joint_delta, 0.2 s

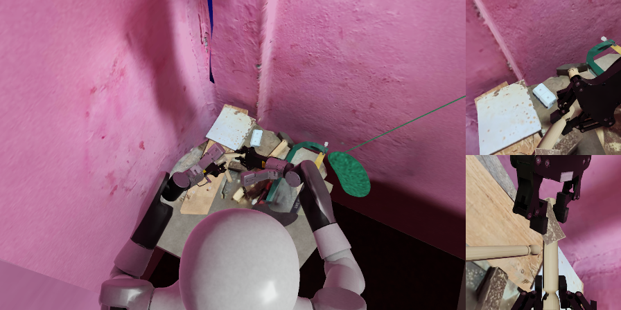R joints 35 20 -32 -70 -29 -23 40, 566 -1 128, 45 79 -41, 60 8 80, 19. L joints -18 19 22 -102 5 48 -32, 527 71 149, 67 -48 -56, -68 -70 -21, 31. Camera -32 15 1273, 46 1 -89, 6 -100 2

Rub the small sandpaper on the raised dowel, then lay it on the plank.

R495469508482503620520481 L525500477477490515507469
